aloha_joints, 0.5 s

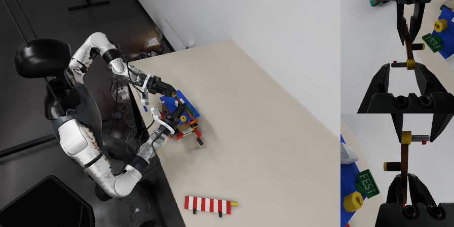R joints -22 -41 34 -9 -27 5 -19, 377 -86 201, 84 44 31, -12 -41 90, 9. L joints -107 55 -107 -28 0 35 4, 354 -34 237, 72 -66 -20, 14 42 -89, 37. Camera 117 -545 792, 26 58 -77, 92 -40 0
[-1.868, 0.952, -1.875, -0.493, 0.005, 0.604, 0.064, 0.45, -0.377, -0.723, 0.593, -0.166, -0.468, 0.084, -0.339, 0.11]

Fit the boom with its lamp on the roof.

[-1.868, 0.952, -1.875, -0.493, 0.005, 0.603, 0.064, 0.66, -0.377, -0.725, 0.593, -0.166, -0.468, 0.083, -0.338, 0.00]
